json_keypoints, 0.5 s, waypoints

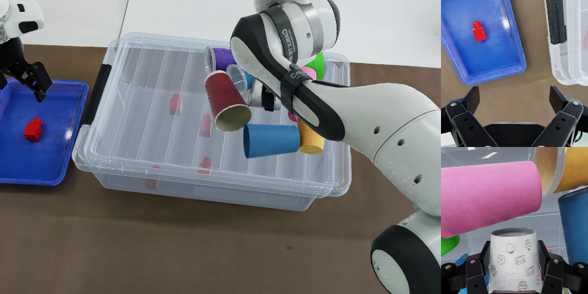R 611 -78 230, -5 -6 -100, -99 16 4, 62. L 526 442 307, -5 6 -100, -28 -96 -4, 88. Camera -2 0 1033, 51 3 -86, 7 -100 0
{"right": {"points": [616.7, -70.3, 349.7, 651.2, -84.1, 228.5, 570.6, -71.1, 231.6]}, "left": {"points": [532.2, 435.2, 426.9, 511.1, 390.1, 305.1, 541.1, 493.4, 309.3]}}

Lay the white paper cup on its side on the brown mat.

{"right": {"points": [555.9, -66.6, 454.5, 576.8, -69.9, 334.6, 537.4, -81.3, 335.0]}, "left": {"points": [422.9, 388.8, 421.7, 405.7, 339.8, 300.9, 464.6, 429.8, 304.0]}}
